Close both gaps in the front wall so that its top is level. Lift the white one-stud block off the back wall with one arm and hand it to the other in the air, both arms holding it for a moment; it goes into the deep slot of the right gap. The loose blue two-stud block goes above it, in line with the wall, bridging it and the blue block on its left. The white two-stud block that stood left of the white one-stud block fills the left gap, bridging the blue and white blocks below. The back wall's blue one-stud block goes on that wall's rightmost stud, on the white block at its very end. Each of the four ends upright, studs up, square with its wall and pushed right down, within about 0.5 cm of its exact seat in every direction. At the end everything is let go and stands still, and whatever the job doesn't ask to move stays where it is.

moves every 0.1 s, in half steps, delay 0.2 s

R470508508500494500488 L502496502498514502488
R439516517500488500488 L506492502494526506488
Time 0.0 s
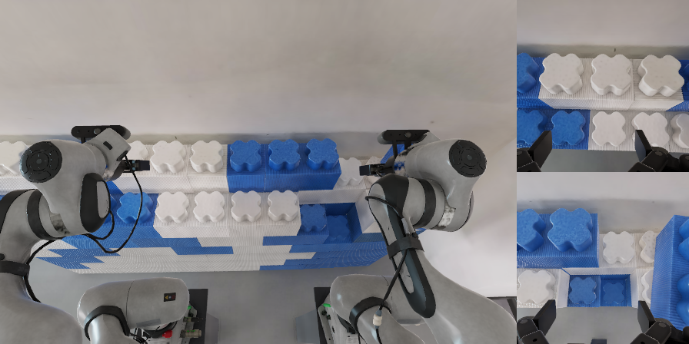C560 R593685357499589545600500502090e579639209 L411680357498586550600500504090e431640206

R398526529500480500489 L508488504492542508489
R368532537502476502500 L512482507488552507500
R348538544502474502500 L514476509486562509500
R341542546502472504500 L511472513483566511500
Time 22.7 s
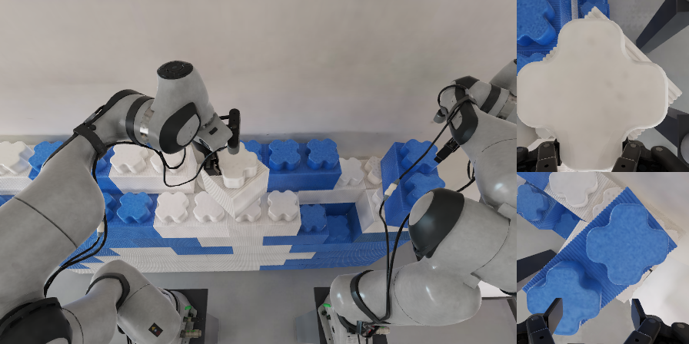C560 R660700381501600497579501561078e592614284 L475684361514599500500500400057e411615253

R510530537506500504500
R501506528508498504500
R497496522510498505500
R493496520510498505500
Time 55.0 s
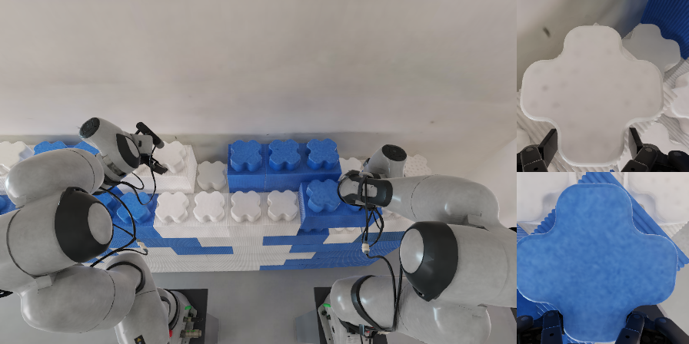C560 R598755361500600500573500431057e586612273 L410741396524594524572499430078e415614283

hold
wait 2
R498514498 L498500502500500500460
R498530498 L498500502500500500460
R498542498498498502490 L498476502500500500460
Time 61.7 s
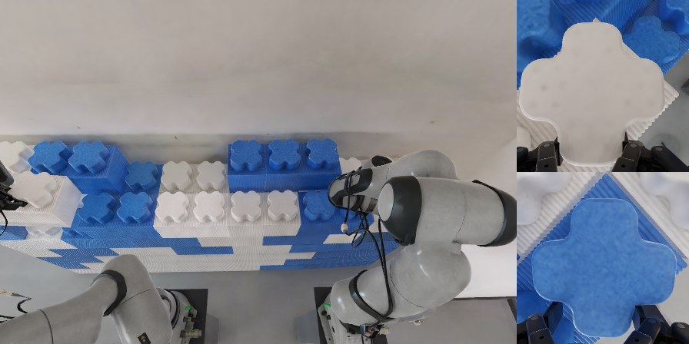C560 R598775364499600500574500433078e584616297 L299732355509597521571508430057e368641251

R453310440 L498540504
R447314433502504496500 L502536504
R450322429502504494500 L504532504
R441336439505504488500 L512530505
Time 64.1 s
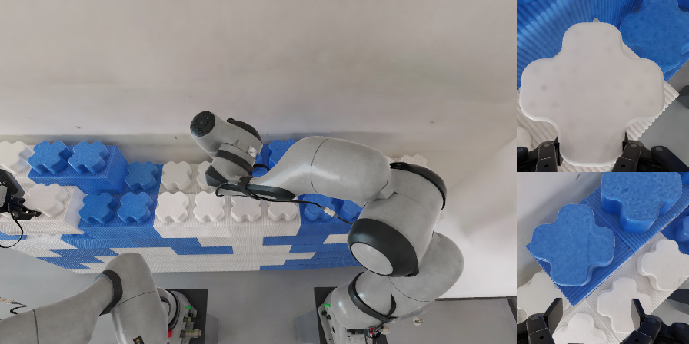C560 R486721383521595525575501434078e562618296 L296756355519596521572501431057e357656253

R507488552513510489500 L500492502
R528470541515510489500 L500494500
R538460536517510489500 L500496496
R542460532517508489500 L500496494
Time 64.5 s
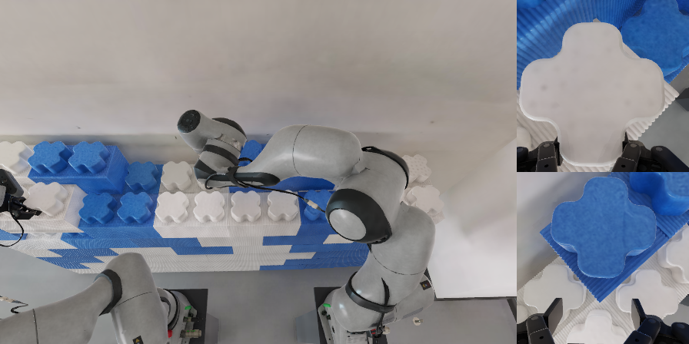C560 R476730389520596521575499434078e557626310 L296756357521595523572501431057e357657254

R544462532515508489500 L500496494
R539468526512506491500 L500494494
R527476517508504492500 L500496494
R516486507506502496500 L500498494
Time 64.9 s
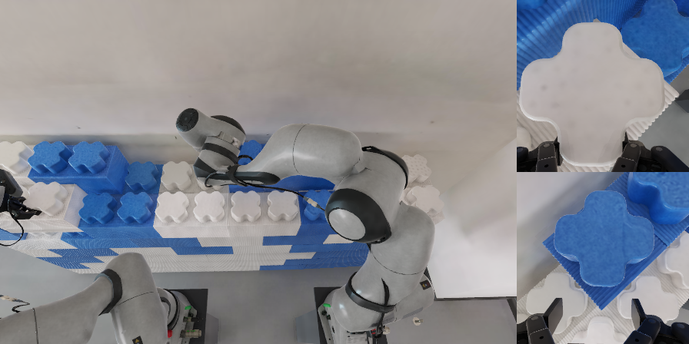C560 R478727391524594524573499432078e557626310 L296756357522595523572501430057e357656254

R508496500 L502500496
R502504498 L504502498
R502508496 L506504498
R502508496 L504504498
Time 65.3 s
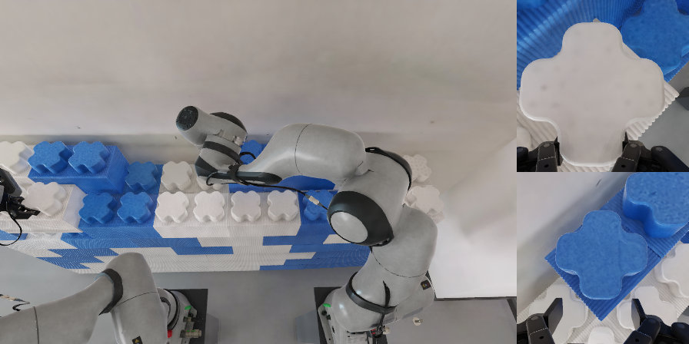C560 R481724393526593527572500431078e557625309 L295755356521595522572501430057e357655255

R502508496 L504504498
R500506498
hold
hold
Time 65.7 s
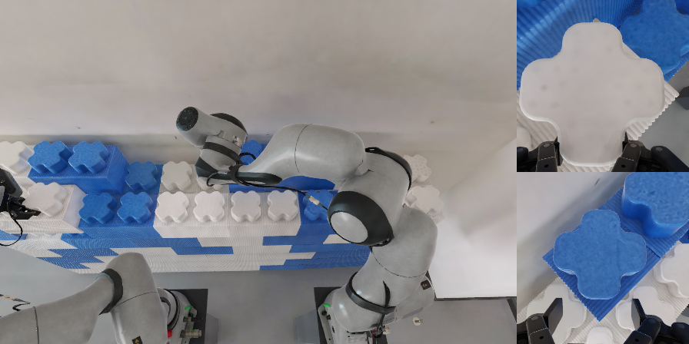C560 R481724393526593527572499431078e557625309 L296755356521595522572500430057e357655255

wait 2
R504520508 L500514504
R509540512 L500530506
R515562517 L500540508
R517576521 L495546510
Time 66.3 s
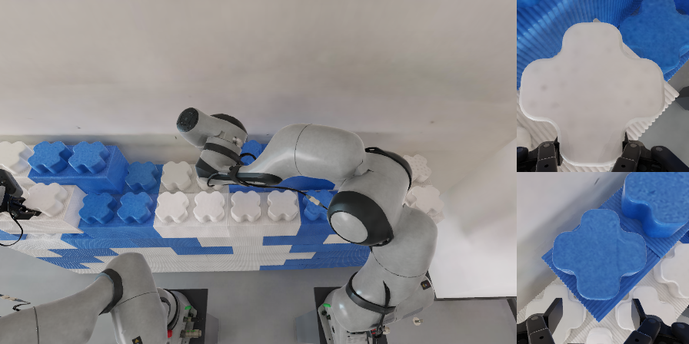C560 R482725393526593527572500431078e557626309 L296756356521595521571500430057e357655255

R513582521 L495544514
R511582521 L493540518
R501558514 L495540520
R495536510 L495540520
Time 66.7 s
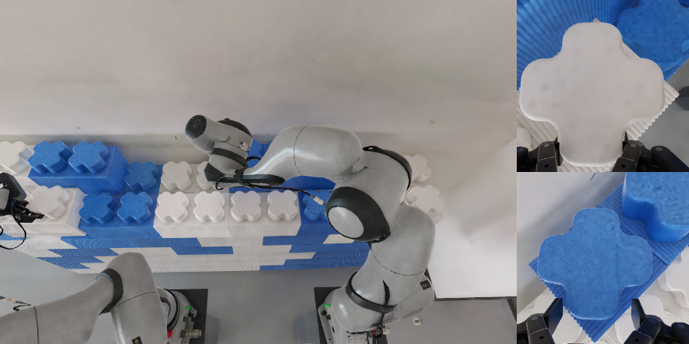C560 R486735396527592528572500431078e558627311 L297760354521595521572499431057e357656255

R490516505 L495540518
R490506503 L493542518
R490504503 L493544518
R490504503 L493546518
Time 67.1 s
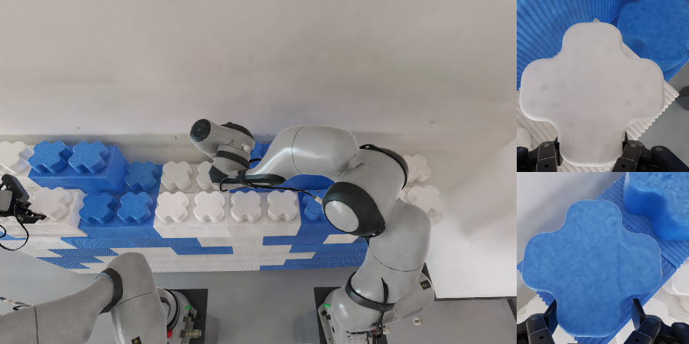C560 R487740397527592527572500431078e557629314 L297763355521595521572499431057e356657255

R490504503 L493554518
R492504504 L493558520
R492504504 L493560518
R494502504 L493558514
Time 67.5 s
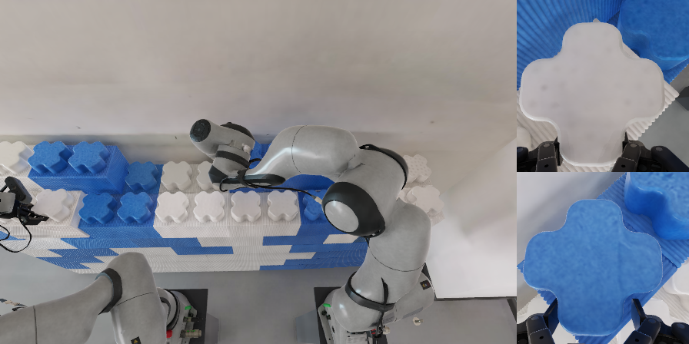C560 R486740397526593527572500431078e557629314 L297767355521595522572500431057e355659255

R494502504 L496556508
R496500504 L496552508
L495546510
L495544510
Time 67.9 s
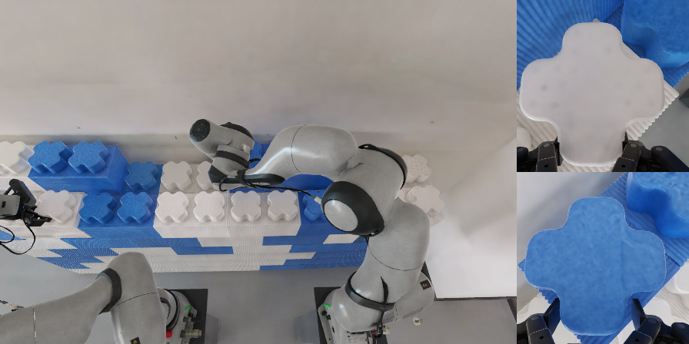C560 R486741397526593527572500431078e557629314 L297772356521595523572501431057e354662256

L495542510
L495542510
L495538510
L495534510
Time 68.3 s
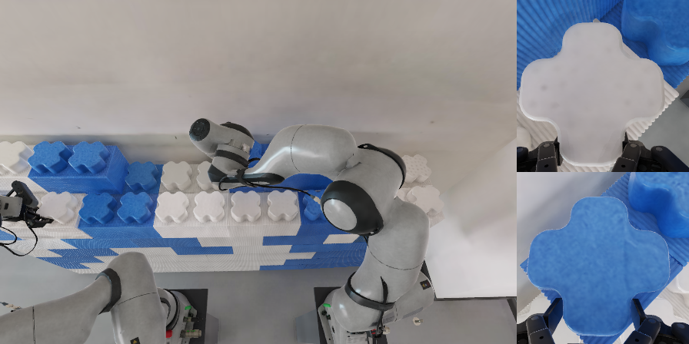C560 R485741398526593527572500431078e557629315 L297775355521595523572501430057e354663256

L495530510
L495528510
R502498498 L495524510
R504498498 L496516508
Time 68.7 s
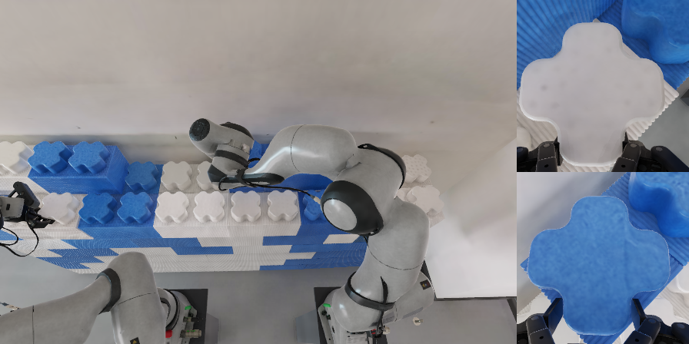C560 R485741398525593527572500431078e557629315 L297777356520595522571501430057e353664256

R504498498 L496504506
R504498498 L498504504
L500504504
L500502504
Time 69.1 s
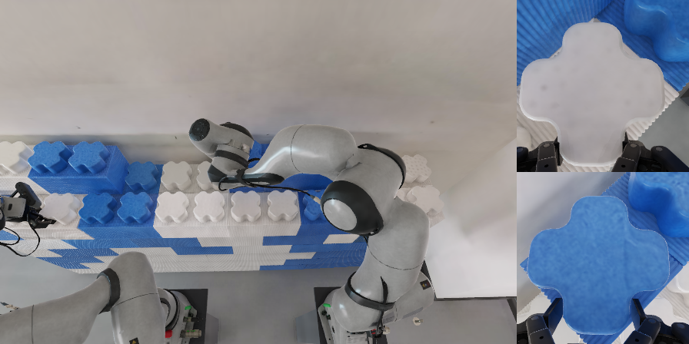C560 R485741398526593527572500431078e557629315 L296779356521595522571500430057e352667257

hold
hold
hold
hold
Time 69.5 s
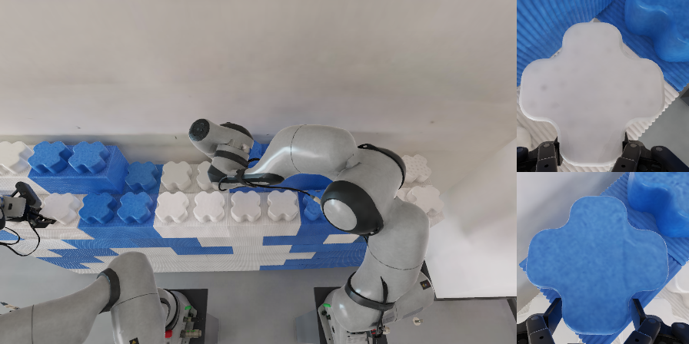C560 R485741397526593527572500431078e557629315 L296779356521595522572500430057e352667257

hold
hold
R502498500500502500460 L500502500500500498522
R502498500500502500460 L500502500500500498522
R500498500500502500460 L500502500500500498522
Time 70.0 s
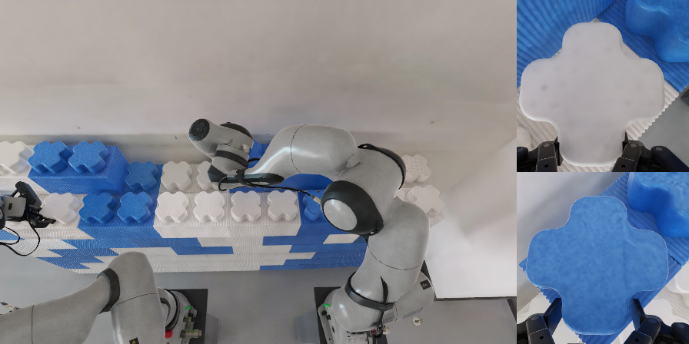C560 R485741397526593527572500431078e557629315 L296779357521595522572500430057e352667257

R500500500500500500460 L502502500500500500516
R500500498500500500460
R500500498500500502460 L500492496
R500500498500500502460 L498488496
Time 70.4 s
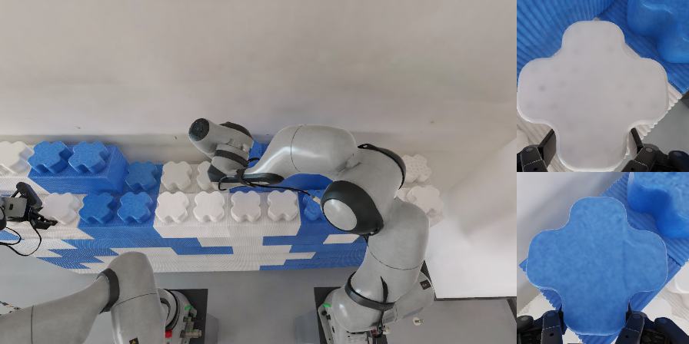C560 R485741398526593527572500431057e557629315 L296780357522595522572500430078e351669257

L498488496
L498488496
L500490496
L500492494
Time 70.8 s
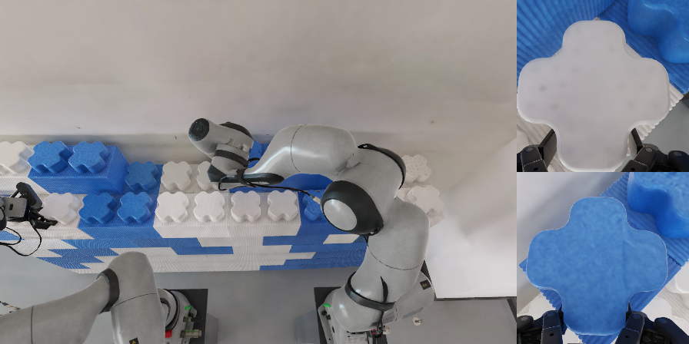C560 R485741398526593527572500431057e557629315 L296780357522595523572500431078e351669257

L502494494
R500476498 L501474490
R500452498 L497456486
R500424498 L495432480
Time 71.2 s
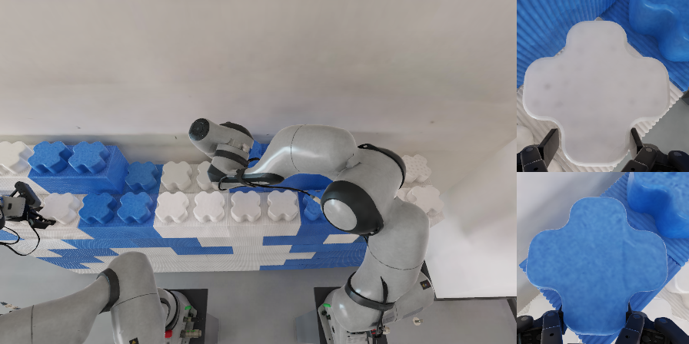C560 R485740398526593527572500431057e557629314 L295779357521595522572501430078e352668257

R502404496 L493414474
R500380494 L496390462
R498362494 L500374452502498494500
R492344492 L507364444502500494500
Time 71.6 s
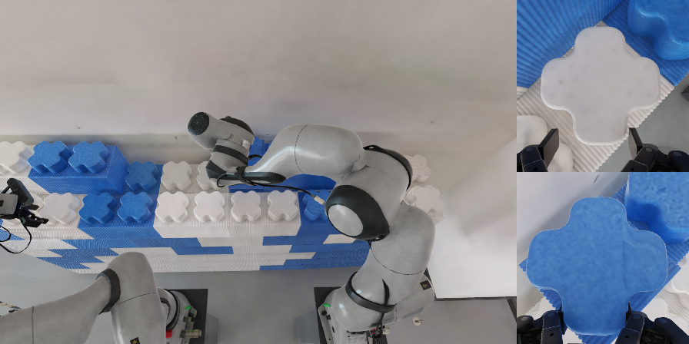C560 R485731398525593528572502430057e558626311 L293770355519596521572501430078e353664255

R491334489494500498490 L513362439504502494500
R487330487494500500490 L519382443504504494500
R483330487492498500490 L523404451504504494500
R485332487492498500490 L522446469504504494500
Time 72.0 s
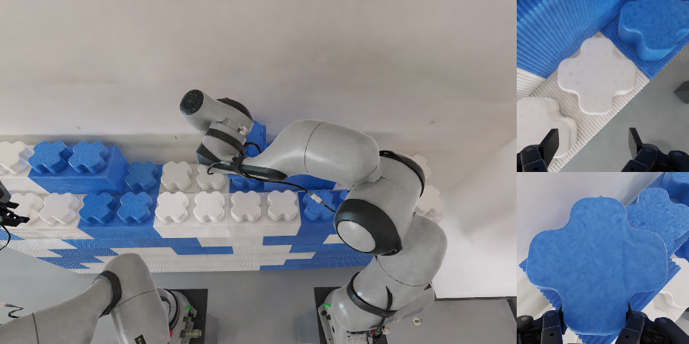C560 R485708397526592529571502430057e560622303 L290749348518596521573501431078e358655250

R485334489492498502490 L523476487504504492500
R526362493492498502490 L522496499506504492500
R566390497492496502490 L520502503506504492500
R616440504492496502490 L518500503506502492500
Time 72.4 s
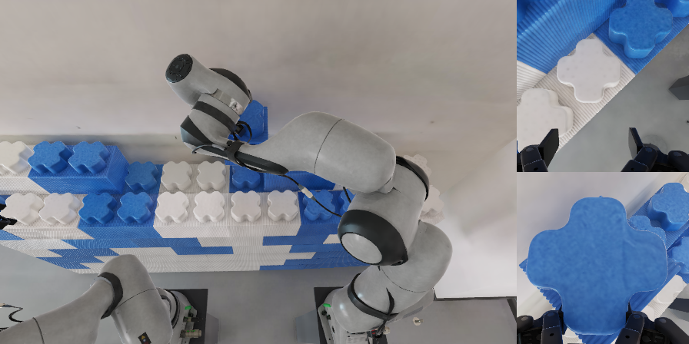C560 R485681396527591530571502430057e560620299 L291739343518596519573501431078e363650247

R652478506492498502490 L514500503506502492500
R674504505494498500490 L510500501506502494500
R682518501 L506500498
R680522497
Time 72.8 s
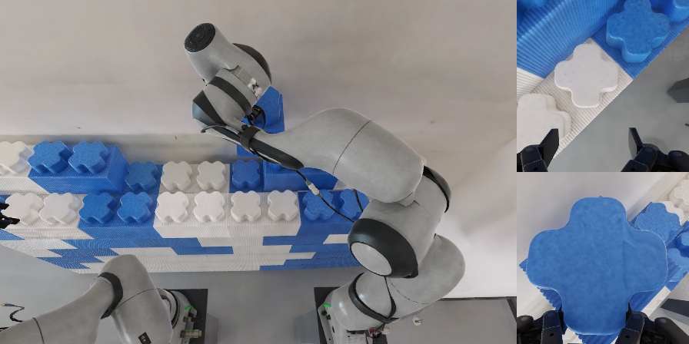C560 R501669397526593527571500430057e565616292 L292740344520596521572500431078e363650246

R677522493
R673518493 L500500504
R671518493502494504490 L500500506
R667516495502494504490 L500500506
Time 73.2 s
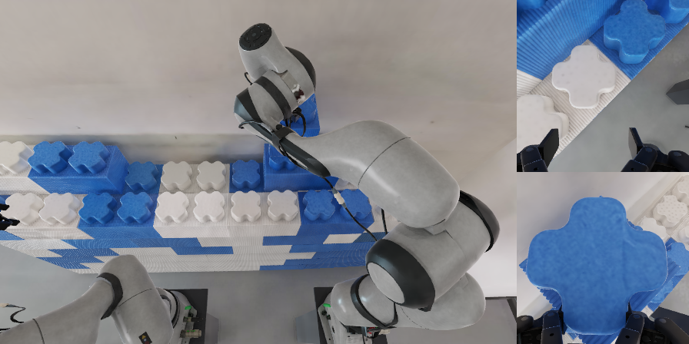C560 R525671399528592526571499430057e571613280 L293740343521595521572500430078e363650246

R664516496502494504490 L500500506
R662514498502494504490 L500500506
R658514500502492506490 L498500504
R656514504502492506490 L498502504
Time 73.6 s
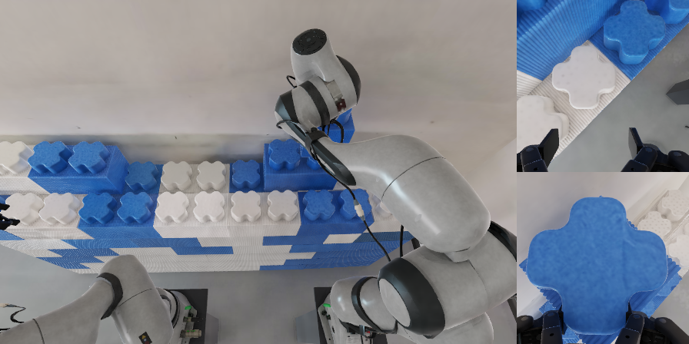C560 R556673400529592527571498430057e575612268 L293740343521595522572500430078e363650246

R656512504502494506490
R654512506502494506490
R654512508502494506490
R652516510502494504490
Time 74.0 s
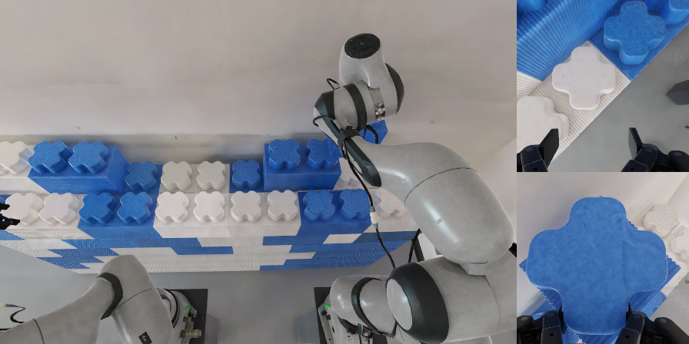C560 R580675400529592527572498430057e577612263 L293740343521595522572500430078e363650246

R652520512502494504490 L496498502
R649530514502492504490 L496498502
R649538520502492504490 L496498500
R647554526502494504490 L496498500
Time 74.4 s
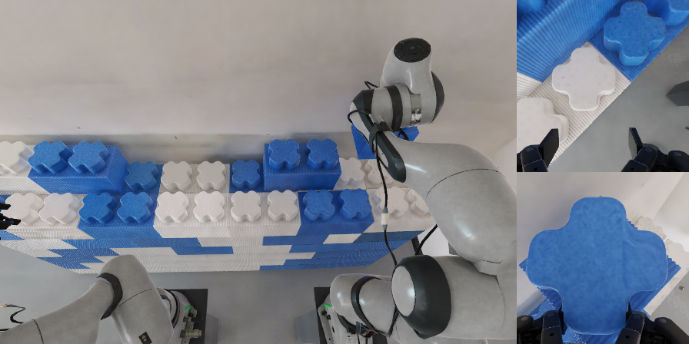C560 R609677400528592527572498431057e580612262 L294740343522595522572500430078e363650245

R647566530502494504490 L496500500
R643578531502494504490 L496500500
R642586533500496504490 L496500500
R640592533
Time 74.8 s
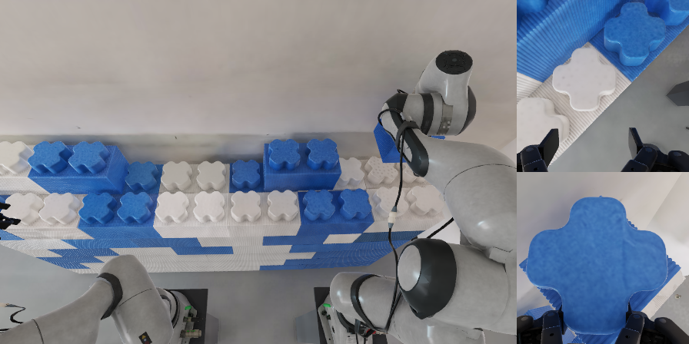C560 R633684400528592528573499432057e583612266 L293740343522595522572500430078e363650245

R638596533
R638596535
R640596539
R622600540
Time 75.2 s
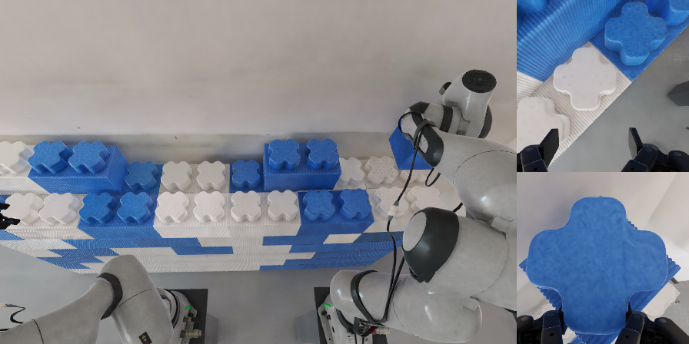C560 R654698400526592528573500432057e588612276 L293739343521595522572500430078e363650245

R602608541
R566604539
R540596536
R520560531
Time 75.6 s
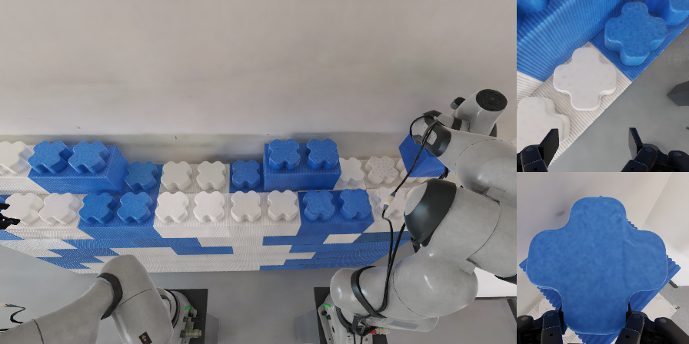C560 R671714401525593528573501432057e593615289 L293739343521595522572500430078e363650245

R513528527502494498490
R509504522502494498490
R509492520504496498490
R507492520
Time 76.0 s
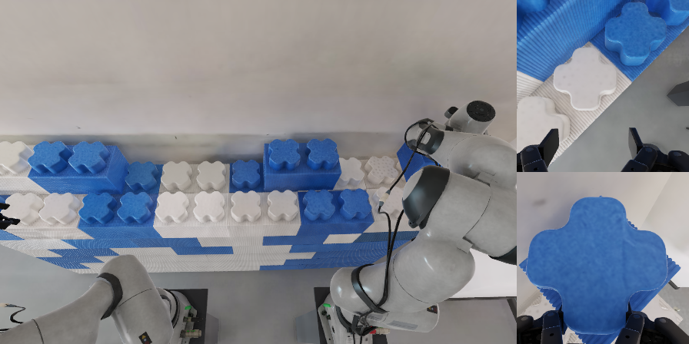C560 R674725403526593527573500432057e595617296 L293740343521595522572500430078e363650245

R507494518
R505496516
R505500512
R503504510
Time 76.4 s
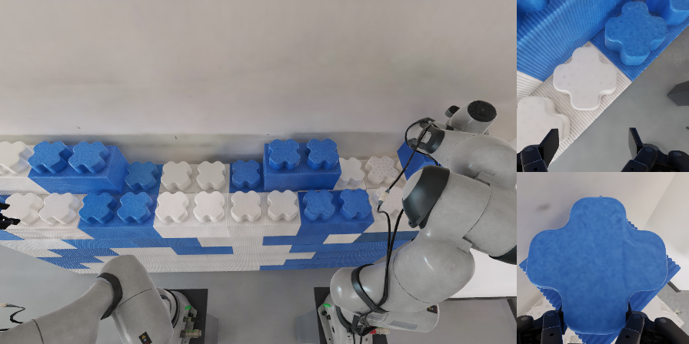C560 R674724404526592529574500433057e595617297 L293740343521595522572500430078e363651245

R504506508
R502506506
R502504502
hold
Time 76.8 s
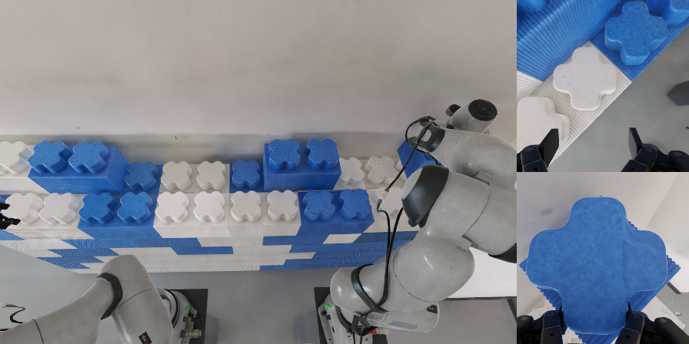C560 R675724405526592529574501433057e596618297 L293740343521595522572500430078e363651246

hold
hold
hold
hold
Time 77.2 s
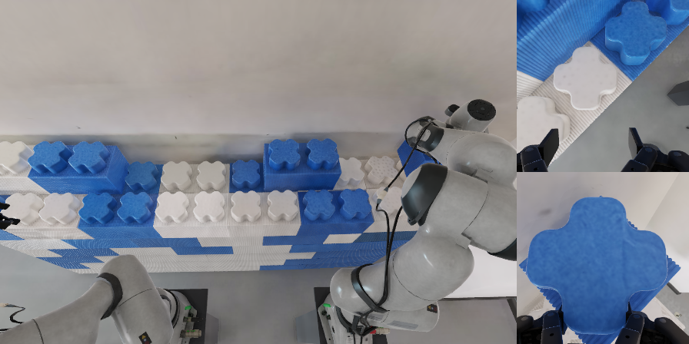C560 R675724406526592529574500433057e596618298 L293740343521595522572500430078e363651246

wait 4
R496502500
R494506502500498502490
R496514502
R496520500
R498528498
R498534498
R498536498
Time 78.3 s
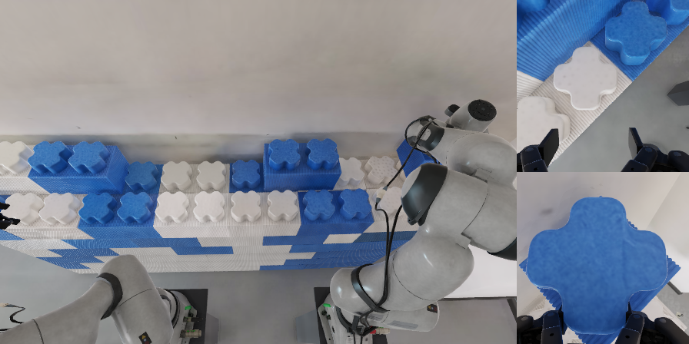C560 R675725406525592529575501433057e596618299 L293740343521595522572500430078e363651246

R498538498
R496548498
R496552496
R496552496
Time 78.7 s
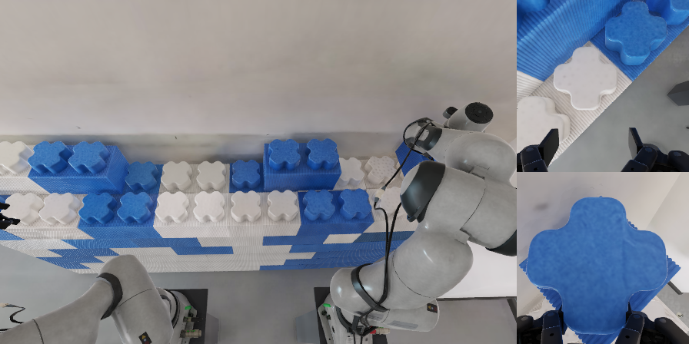C560 R675728406525592529575501433057e596619301 L293740343521595522572500430078e363651246

R494548496
R494542498
R496538496
R496532496
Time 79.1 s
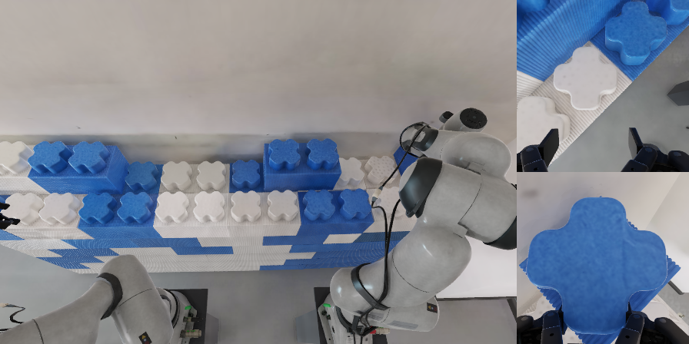C560 R675734406525592529575500433057e597621304 L293740343521595522572500430078e363651246

R496530496
R496530496
R496530494
R496526494
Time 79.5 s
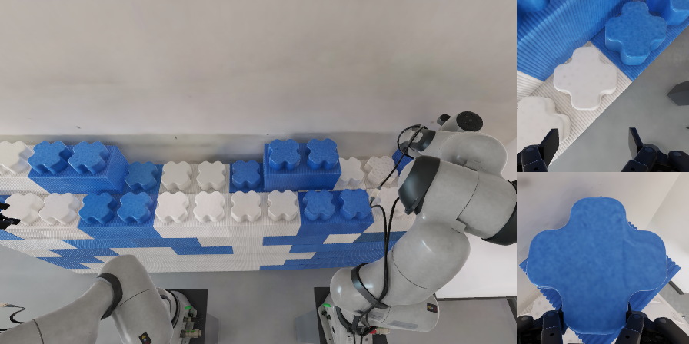C560 R675738406525592529575500433057e598622306 L293740343521595522572500430078e363651246

R496520494
R496514494
R496512494
R496510494
